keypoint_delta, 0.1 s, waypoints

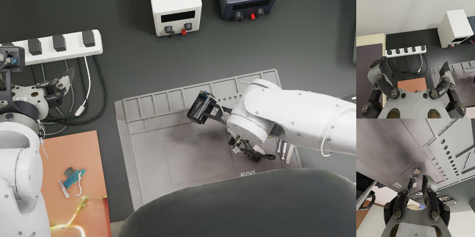R 145 1032 149, 0 100 -1, 50 1 87, 28. L -264 798 230, -3 57 82, 100 1 3, 121. Camera 1078, 0 99 17, 100 0 0

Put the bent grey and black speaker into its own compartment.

R499505500497500496501500504
